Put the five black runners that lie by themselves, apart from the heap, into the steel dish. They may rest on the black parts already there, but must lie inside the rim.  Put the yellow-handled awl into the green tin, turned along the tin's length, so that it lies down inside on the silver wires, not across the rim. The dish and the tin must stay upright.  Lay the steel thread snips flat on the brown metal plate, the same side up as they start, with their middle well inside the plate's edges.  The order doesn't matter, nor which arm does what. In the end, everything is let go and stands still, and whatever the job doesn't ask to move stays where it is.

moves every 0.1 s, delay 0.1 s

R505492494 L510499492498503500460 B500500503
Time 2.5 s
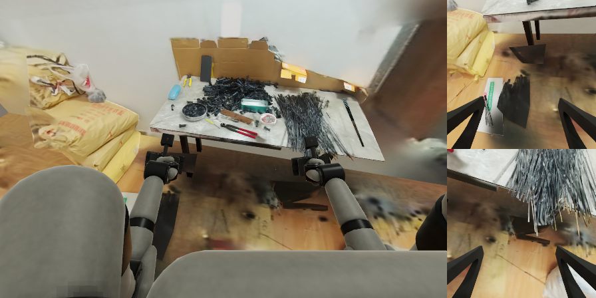C546 R586658385512566574598480501089e576604268 L444657386486566574598522499089e455604268

R510485487 L519498484497507500460
R518474477 L536498471494515500460
R522471468 L543501460490520500481
R522470467 L549500454486527501500
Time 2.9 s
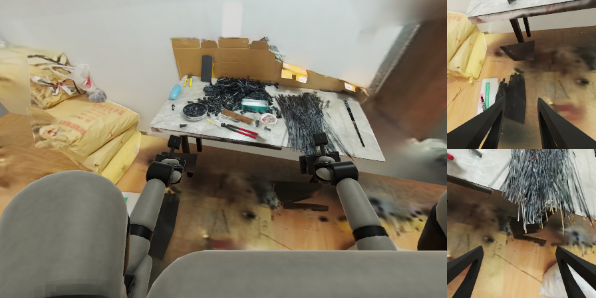C546 R592648380513566574598480501089e579604262 L455656379496570571596521484037e451604263

R519473469 L548498453485530503500
R512480476 L545496455485532506500
R509486481 L543493460486533507500
R502495489 L540491464488534509500
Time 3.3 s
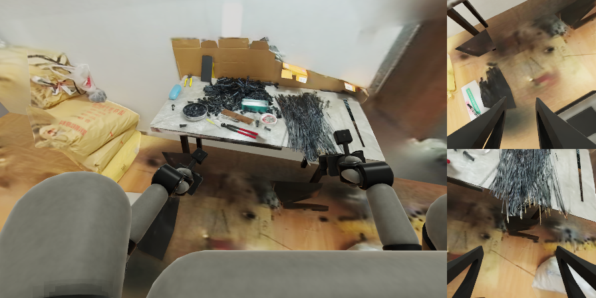C546 R600637371514565574598479500089e585604252 L474657361518582554583516447035e439599259

R498501495 L537490467489534510500
R496504498 L537490467490533512500
R496503498 L536489469492532513500
R496503498 L538490469493532514500
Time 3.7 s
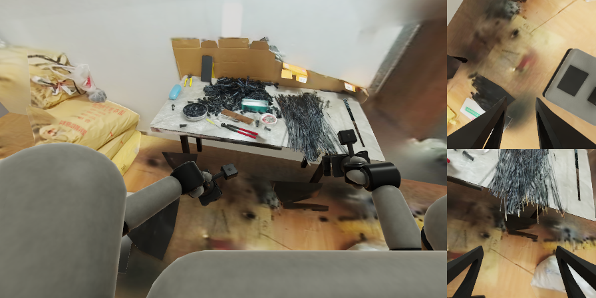C546 R602635368514566574598479500089e586604250 L496655342527594522539510409035e431583273

R496503498 L542490469494533514500
R497501499 L550487469497532513500
R498501500 L551487469499531513500
L550489469499526511500
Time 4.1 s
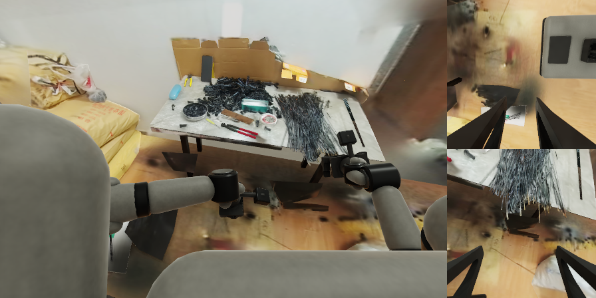C546 R601636368513566574598479501089e586604250 L510654327514599504498504400035e436573288

L547489472500521509500
L536491480501514506500
L528494483501509503500
L513497493501504502500
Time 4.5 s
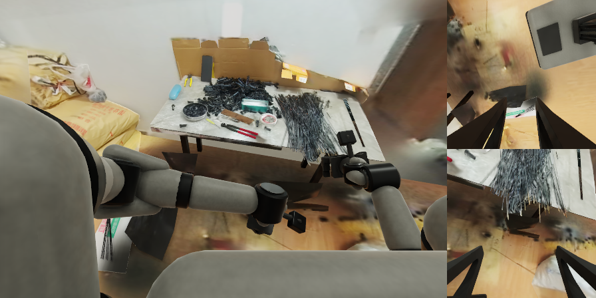C546 R601636368513566574598480501089e586604250 L529651314501600500466500406035e454568299

L503499497
hold
hold
hold
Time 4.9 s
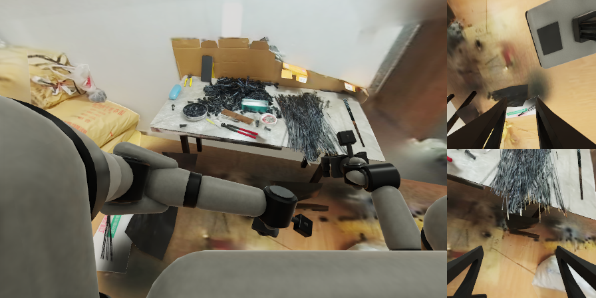C546 R601636368513566574598480501089e586604250 L531650313500600500464500407035e457568301

hold
B505500499
B510499498
B515499498
B518499498
B519498498
B519498498
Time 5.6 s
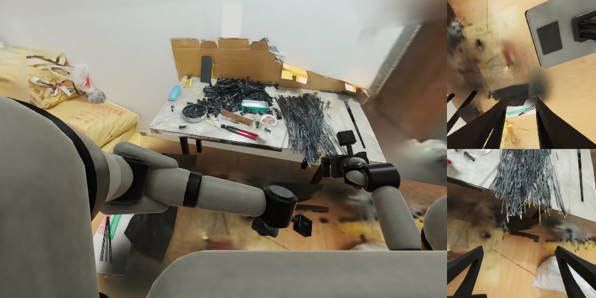C547 R603636363513566574598480501089e588604246 L532650309500600500464500407035e459568297

B519497498
B519497498
B519497498
B519498498
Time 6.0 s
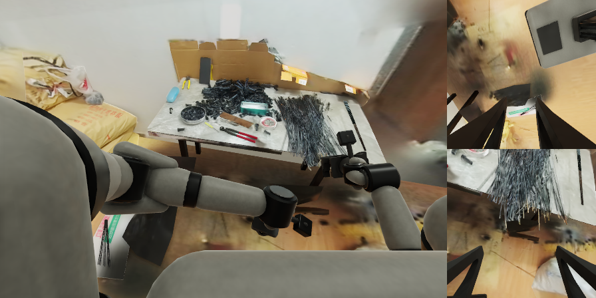C546 R602635367513566574598480501089e587603249 L531649312500600500464500407035e458567299

B519498498
B519498498
B519498498
B519497498
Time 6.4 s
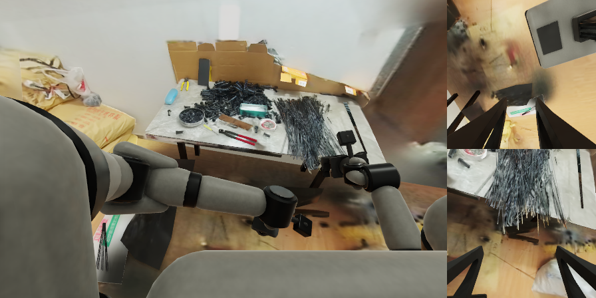C546 R601634366512566574598480502089e587602248 L531648310500600500465500406035e458566298

B519497498
B518497498
B518498498
B518498498
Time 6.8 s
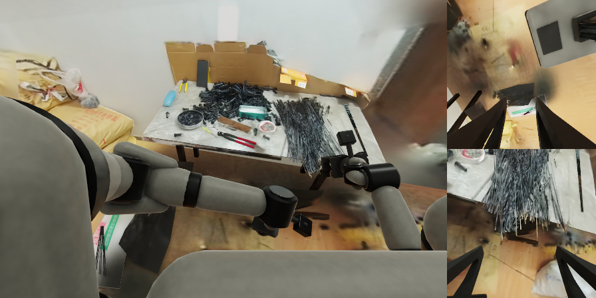C546 R601634367512566574598480502089e588602250 L531648312500600500465500406035e458566299

B519498498
B519498498
B519497498
B519497498
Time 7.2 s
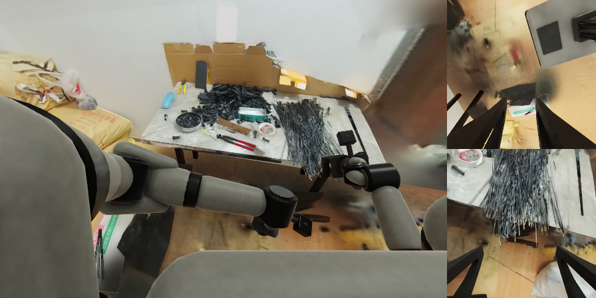C547 R603637367512566574598480503089e590605249 L534651311500600500466500406035e460569297

B519497498
B519498498
B519498497
B519498497
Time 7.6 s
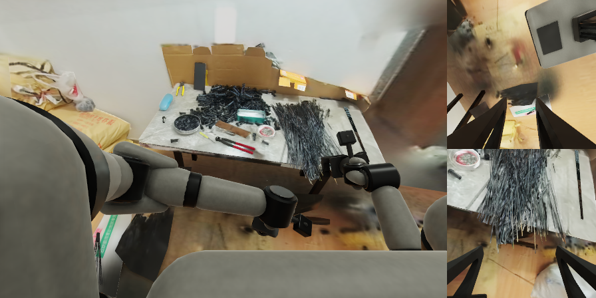C546 R602636365513566574598480501089e588604248 L532650310500600500464500407035e459568298

B519497498
B519497498
B519497498
B519498498
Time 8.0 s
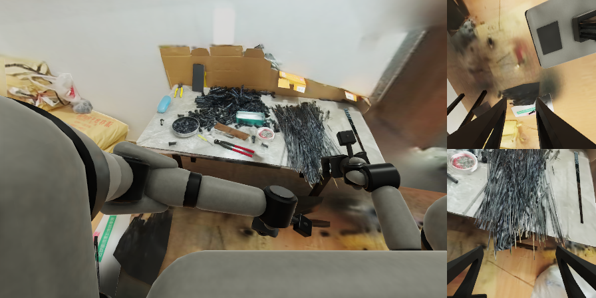C547 R599635367513566574598480501089e585603249 L529649312500600500464500407035e455567300

B519498498
B519498498
B519498498
B519497498
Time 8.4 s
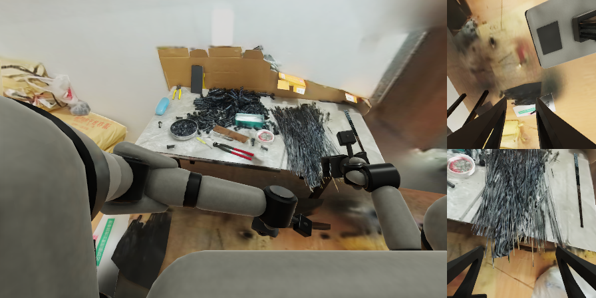C546 R602635370513566574598480501089e587603252 L532649315500600500464500407035e458567304

B518497498
B518497498
B518498498
B519498498
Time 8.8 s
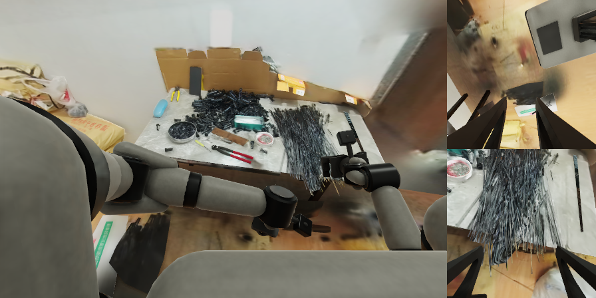C546 R598635368512566574598480502089e585603250 L529649312500600500465500406035e455567299

B519498498
B519497498
B519497498
B519497498
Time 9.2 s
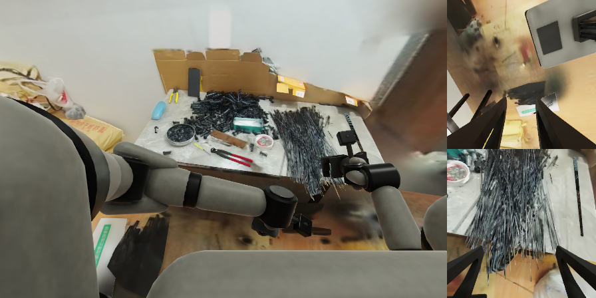C546 R604637365513566574598480501089e589605248 L533651310500600500464500407035e460569298

B519498497
B519498497
B519498498
B519498498
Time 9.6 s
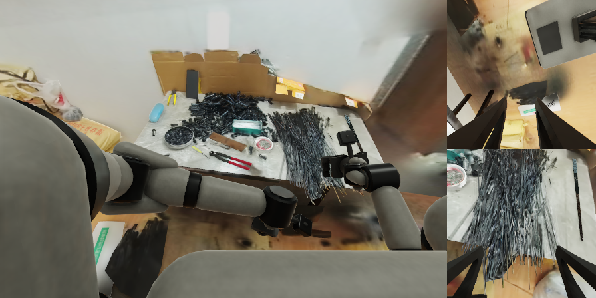C546 R603637365512566574598480502089e589605247 L533651309500600500465500406035e459569296

B519497498
B519497498
B519497498
B519498498
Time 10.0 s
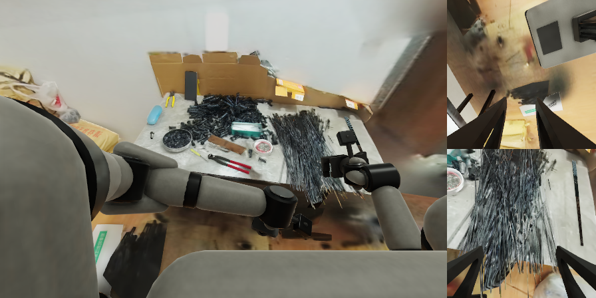C547 R603637369514566574598480500089e587605252 L532651315500600500463500407035e458569304

B519498498
B519498498
B519498498
B519497498
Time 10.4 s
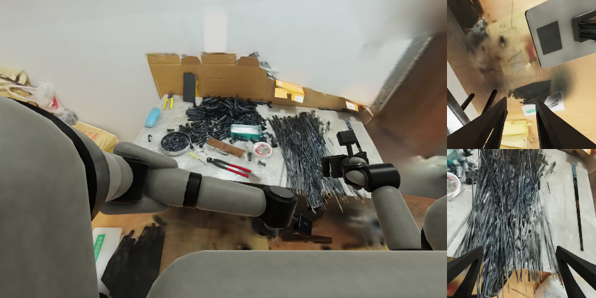C547 R602636366513566574598480501089e587604248 L532650311500600500464500407035e458568299

B518497498
B518497498
B518498498
B519498498
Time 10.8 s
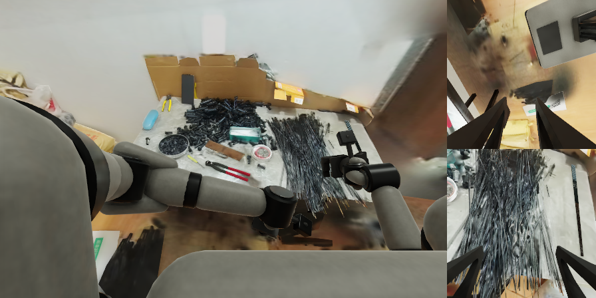C546 R600634366513566574598480501089e585602248 L530648311500600500464500407035e456566299

B519498498
B519498498
B519497498
B519497498
